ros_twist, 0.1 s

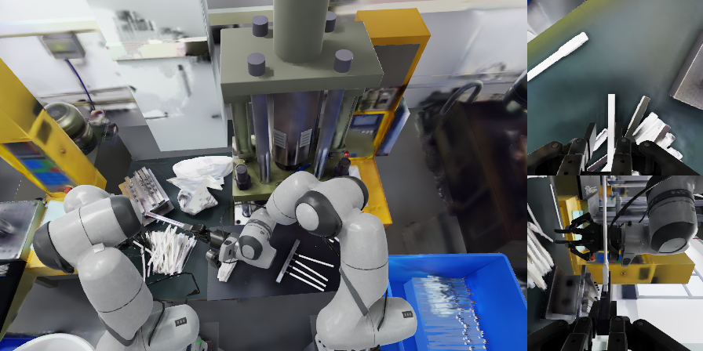R 399 259 192, 42 91 -2, 2 2 100, 16. L 412 514 44, -5 -4 -100, 82 -57 -2, 26. Camera -101 -28 1327, 53 -1 -85, -6 -100 -2

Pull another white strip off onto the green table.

right_twist: {linear: {x: 0.000, y: 0.000, z: 0.000}, angular: {x: 0.00, y: 0.00, z: 0.00}}
right_gripper: {position: 0.000}
left_twist: {linear: {x: 0.001, y: 0.001, z: -0.030}, angular: {x: 0.00, y: 0.00, z: 0.00}}
left_gripper: {position: 0.026}
